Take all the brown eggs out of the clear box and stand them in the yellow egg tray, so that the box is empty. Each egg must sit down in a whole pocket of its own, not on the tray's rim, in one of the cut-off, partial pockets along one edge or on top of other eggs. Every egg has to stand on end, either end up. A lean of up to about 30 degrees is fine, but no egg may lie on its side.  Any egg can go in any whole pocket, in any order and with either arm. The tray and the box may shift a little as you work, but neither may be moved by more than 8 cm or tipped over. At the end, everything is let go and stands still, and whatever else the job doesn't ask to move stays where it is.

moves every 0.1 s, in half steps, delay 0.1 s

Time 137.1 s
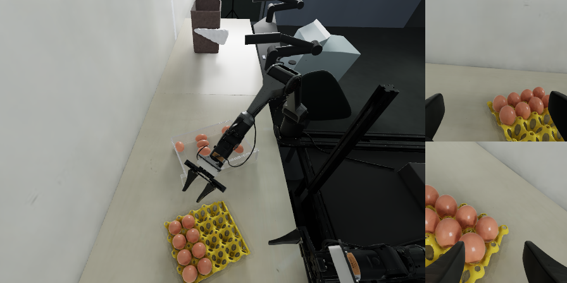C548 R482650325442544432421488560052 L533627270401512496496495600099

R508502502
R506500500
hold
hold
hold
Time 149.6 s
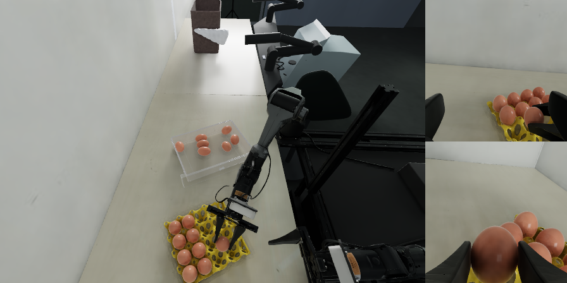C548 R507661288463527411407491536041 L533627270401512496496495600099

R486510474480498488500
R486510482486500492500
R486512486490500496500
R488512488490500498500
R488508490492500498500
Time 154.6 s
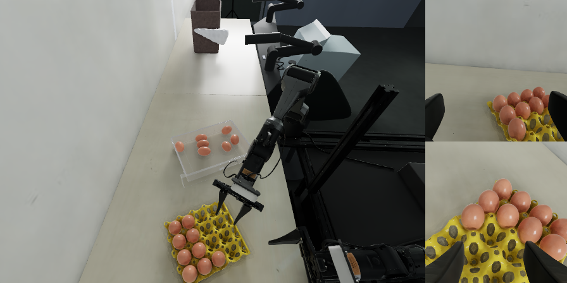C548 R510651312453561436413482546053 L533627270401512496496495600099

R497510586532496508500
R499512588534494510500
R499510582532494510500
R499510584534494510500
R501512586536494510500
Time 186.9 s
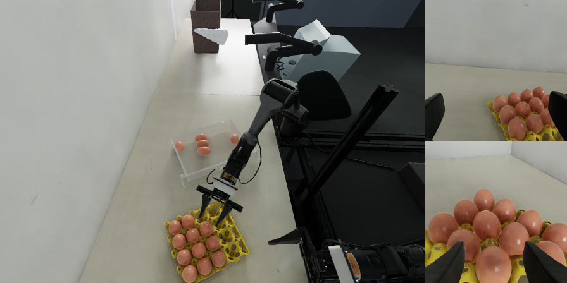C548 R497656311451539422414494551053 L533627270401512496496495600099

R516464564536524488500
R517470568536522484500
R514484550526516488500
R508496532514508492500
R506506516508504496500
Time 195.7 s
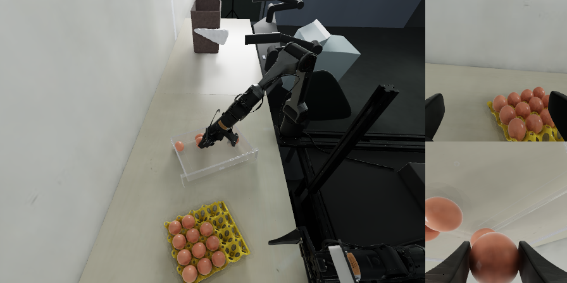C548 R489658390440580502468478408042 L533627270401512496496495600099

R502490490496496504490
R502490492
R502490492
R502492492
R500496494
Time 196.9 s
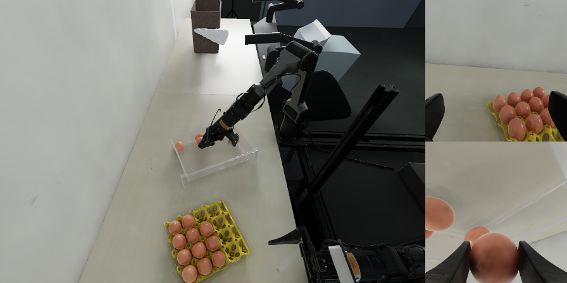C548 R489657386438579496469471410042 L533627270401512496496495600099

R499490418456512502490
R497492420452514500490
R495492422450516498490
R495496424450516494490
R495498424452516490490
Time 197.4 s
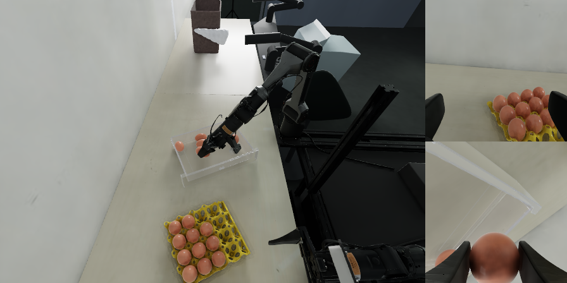C548 R490654369437574476461443428042 L533627270401512496496495600099

R495500426452516488490
R495498426452516488490
R493498430452516488490
R493498430452516486490
R493498432452516484490
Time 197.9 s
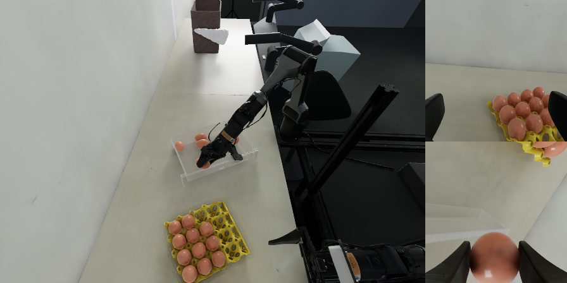C548 R490654356438569462449428452042 L533627270401512496496495600099

R493498432452516482490
R494496434454514482490
R494498436454514482490
R494498438454516482490
R494498440454516480490
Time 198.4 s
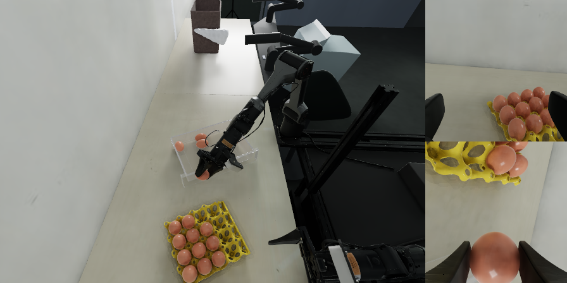C548 R490654343441562447436425483042 L533627270401512496496495600099

R492500442454516478490
R492500442454516476490
R494500446454514474490
R494502448454514472490
R494502450456512470490
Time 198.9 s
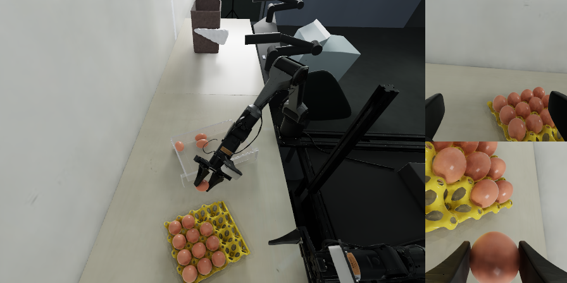C548 R490655334445555437425435510042 L533627270401512496496495600099

R494504452460508470490
R496506454462506468490
R498508456464504466490
R498510458464504464490
R496512462466502462490
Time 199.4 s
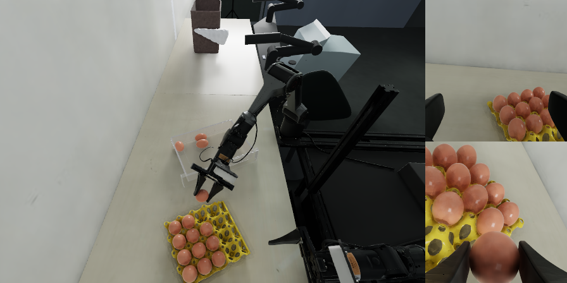C548 R491657325453549427413459528042 L533627270401512496496495600099

R494514468470502460490
R492516472472502458490
R494520474474502456490
R494524474476502456490
R494518482484502470490
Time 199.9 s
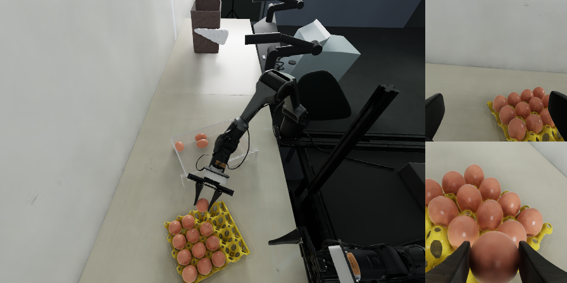C548 R491661318467547418406495535042 L533627270401512496496495600099

R494518486490502480490
R492518490494500486490
R490518490494500488490
R492520492494500490490
R492516494496500492490
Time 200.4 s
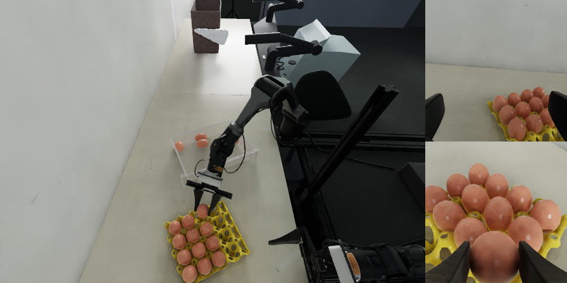C548 R491665316472547416406506535042 L533627270401512496496495600099

R490516496498500494490
R490516496
R490514498
R490510498
R490504498
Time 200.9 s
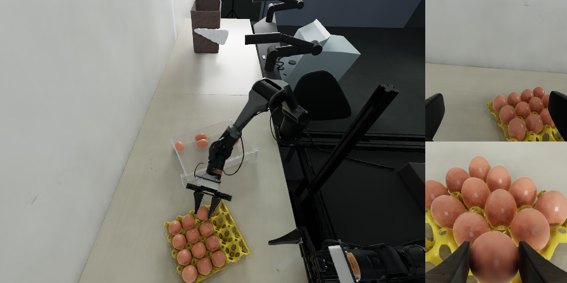C548 R492667316473548417407508535042 L533627270401512496496495600099

R490500498
R490500498
R490500498
R492500500
R494500502
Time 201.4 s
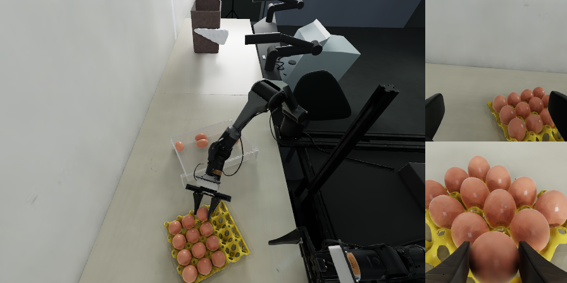C548 R491667315473548416407508534042 L533627270401512496496495600099

R496500502
hold
hold
hold
hold
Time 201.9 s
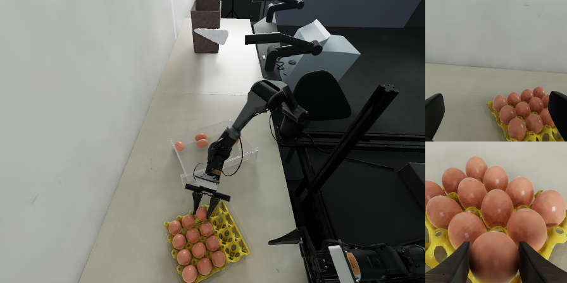C548 R490667316473547416407509535042 L533627270401512496496495600099

R500500500500500500514
R500500498500500500511
R500498500500500500506
R500498500
R504480508502504502500
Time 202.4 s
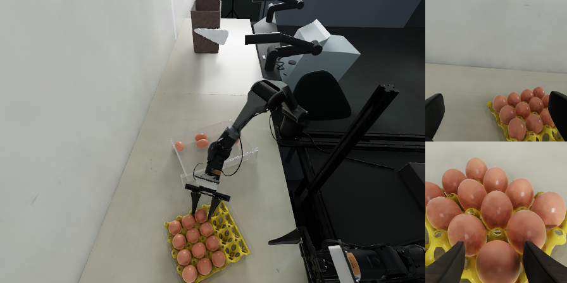C548 R490667316473547416407508535052 L533627270401512496496495600099

R504462514504510506500
R508448528510520512500
R508444538516528516500
R512448546522530514500
R514454554526532510500
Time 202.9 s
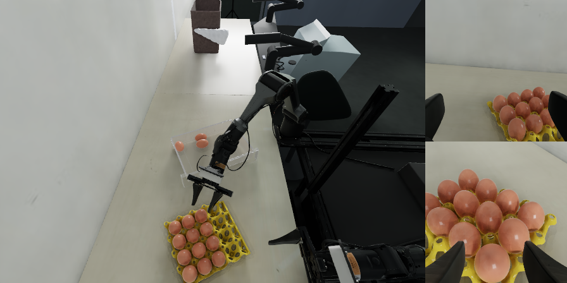C548 R491656322457549425413498548052 L533627270401512496496495600099

R516460560528532506500
R518464566530532502500
R516478548522522498500
R512494528514512498500
R510504514508506498500
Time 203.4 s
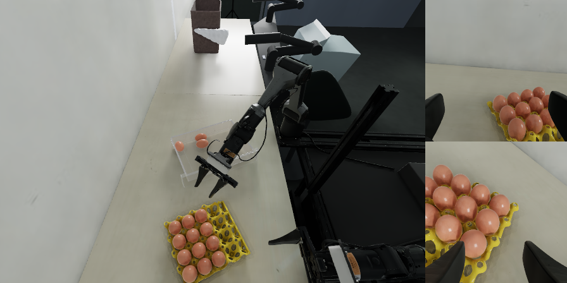C548 R492649330445557439421488560052 L533627270401512496496495600099

R508506508506502498500
R508504506
R508502506
R508502504
R506502502
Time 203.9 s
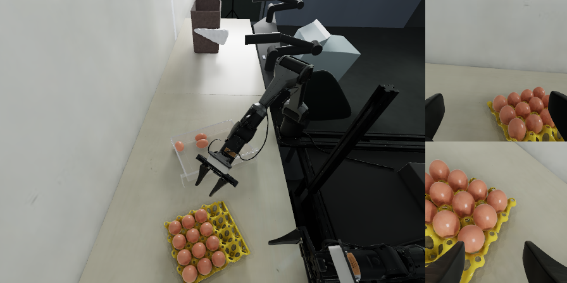C548 R493650331445558441422488561052 L533627270401512496496495600099

hold
hold
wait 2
R496504532506510498500
R492508562512518494500
R492506552512516494500
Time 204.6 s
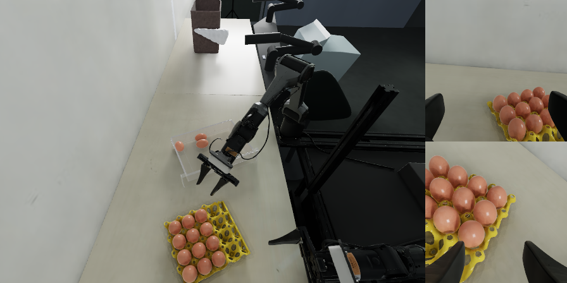C548 R494650334443561444423486563052 L533627270401512496496495600099

R488508564514520492500
R485510574516524492500
R487510570516522492500
R485512576518526492500
R485512582518530490500
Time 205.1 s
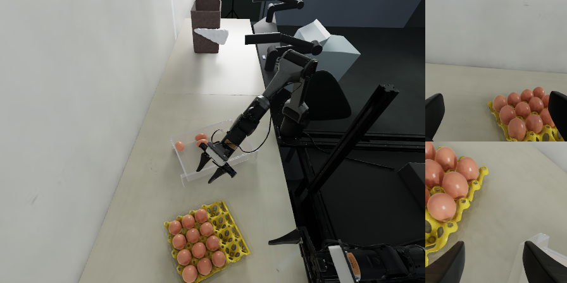C548 R492652349439570462434482573052 L533627270401512496496495600099

R487510568514524492500
R487510574516526490500
R487512580518530488500
R492508564514524490500
R490506566514526486500
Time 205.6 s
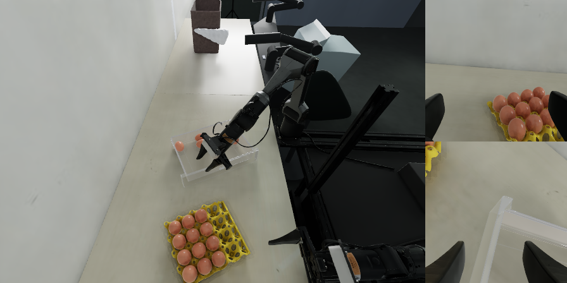C548 R491655363440578482446477581052 L533627270401512496496495600099

R485502570514528484500
R483504580514532478500
R485508584514534474500
R487514580512532470500
R491522576510530466500
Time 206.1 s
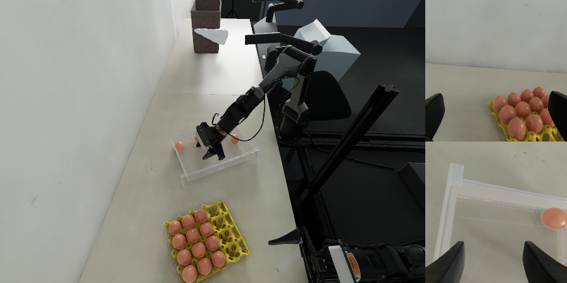C548 R488654379451587502461476589052 L533627270401512496496495600099

R493526572506528462500
R493526568502528462500
R496526562498526460500
R498526558496524460500
R498526552492522460500
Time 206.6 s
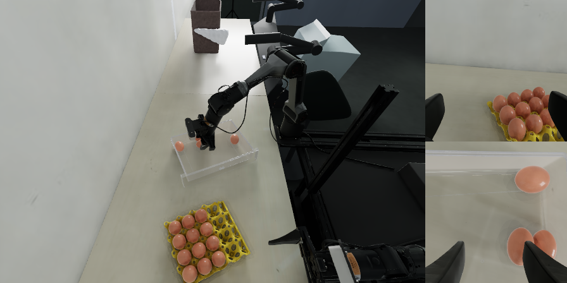C548 R487658392476597510474484595052 L533627270401512496496495600099

R500524546490518464500
R500522534490514470500
R500520526490510478500
R498518520492508482500
R498516518492506486500
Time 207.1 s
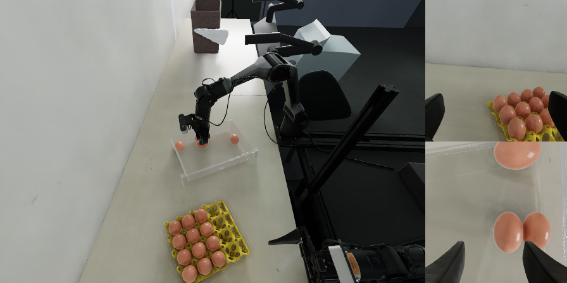C548 R487660399492600506481493598052 L533627270401512496496495600099

R498516518494506486500
R498516518494506486500
R498516516494506488500
R498514516494504488500
R498512510494502492500
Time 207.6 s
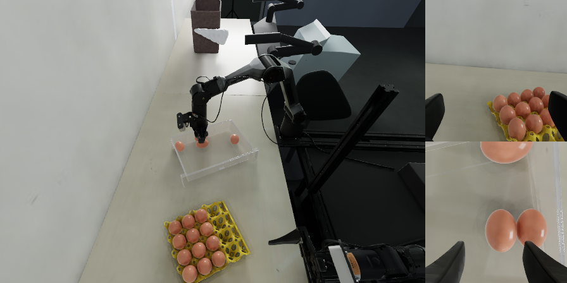C548 R487661402499600503484497599052 L533627270401512496496495600099

R498510506496502494500
R498508502
R498508500
R498508500
R498508500
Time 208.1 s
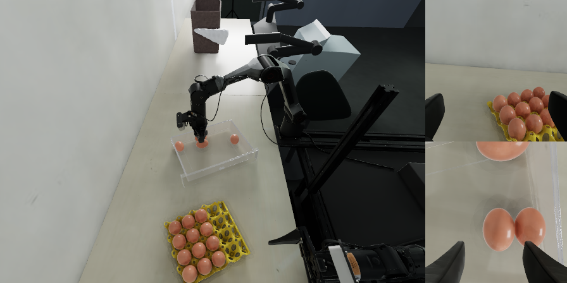C548 R486662402501600501485499599052 L533627270401512496496495600099

R498508502
R498504502
hold
hold
hold
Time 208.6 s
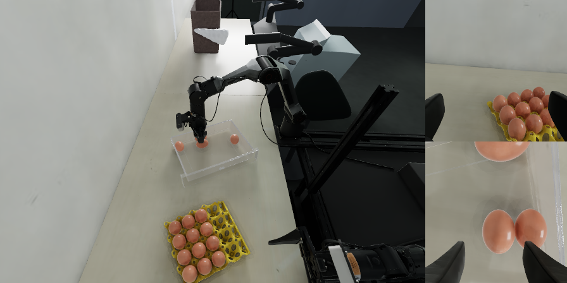C548 R486663403502600501485499599052 L533627270401512496496495600099

hold
R504520500502498498500
R506542500502496496500
R508560500502496494500
R508570500502494494500
R504560500502494496500
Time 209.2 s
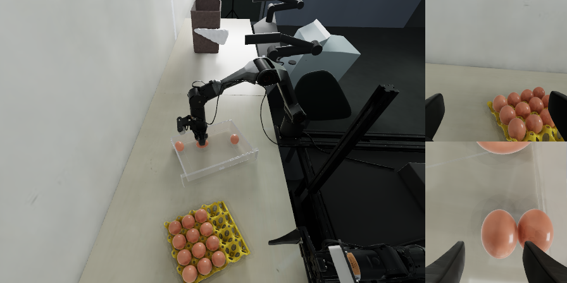C548 R488670403506600502484499599052 L533627270401512496496495600099

R502550498502496496500
R500536498
R500530500500498498500
R500520500500498498482
R498512500500500500482
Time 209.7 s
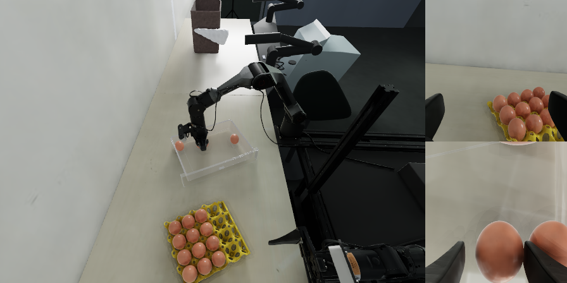C548 R489677403510600502482500598043 L533627270401512496496495600099

R496506502502500502492
R496504500502500502493
R496488500500500506493
R496470498498500512493
R496448496494500524490
R494428494492500536490
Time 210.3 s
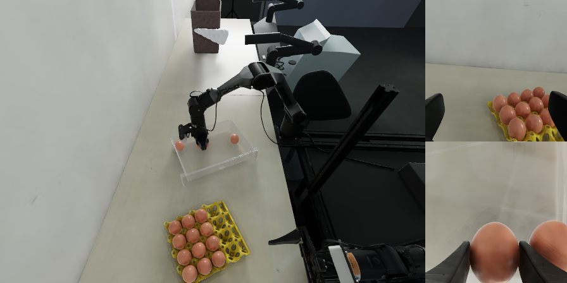C548 R489673403504600501482500598042 L533627270401512496496495600099

R492424490490498542490
R490426488490498544490
R494430482488496544490
R496434478488496544490
R496452482492496532490
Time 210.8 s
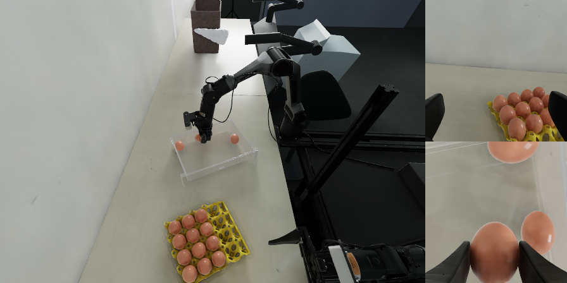C548 R489661401480598494481502598042 L533627270401512496496495600099

R494472488496498520490
R496484492498498510490
R498490494500498506490
R498490494500498506490
R498490494500498506490
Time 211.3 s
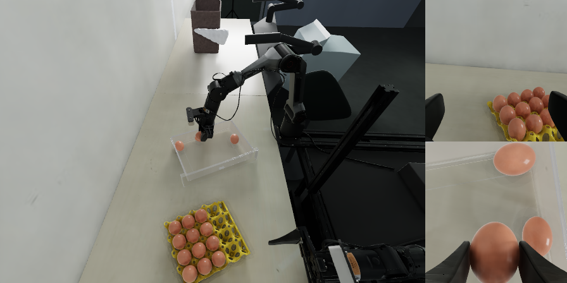C548 R488659400473596492480502598042 L533627270401512496496495600099

R498490496
R498494498
hold
hold
hold
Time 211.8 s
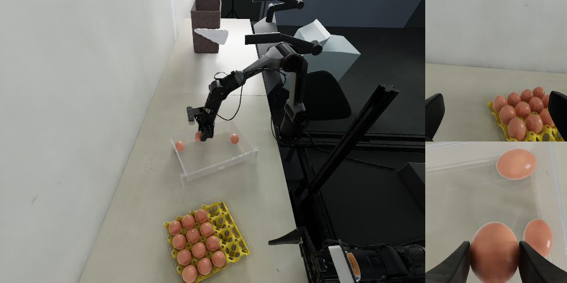C548 R488658399471595492479502598042 L533627270401512496496495600099

R506498472498492504490
R514494442496484510490
R512494444496486510490
R514494436496484512490
R515494430494482514490
R519494420494478516490
